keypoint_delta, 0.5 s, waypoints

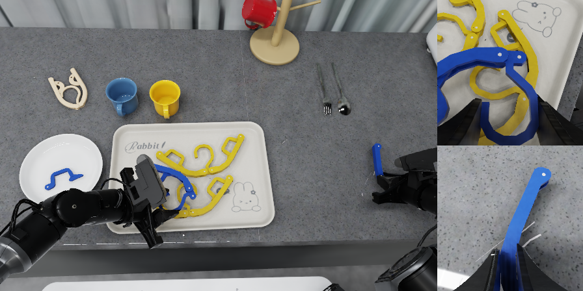R 433 706 284, -19 77 61, 96 1 28, 12. L -70 669 205, 62 73 30, 45 -1 -89, 46. Camera 745, 5 89 46, 100 -6 0

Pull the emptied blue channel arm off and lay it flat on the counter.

R504513501516499508493498500 L500500500480500540520499461
